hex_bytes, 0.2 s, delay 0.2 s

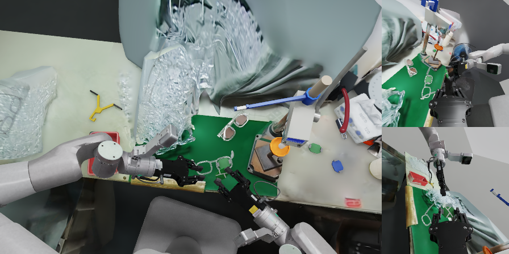R 98 829 92, -70 4 71, 50 -69 53, 48. L 22 809 104, 90 42 -7, 14 -46 -88, 25. Camera 1003, 0 96 29, 100 0 0

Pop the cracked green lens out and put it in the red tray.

80D7F78037F88008147748127EE8227C87997CAA27
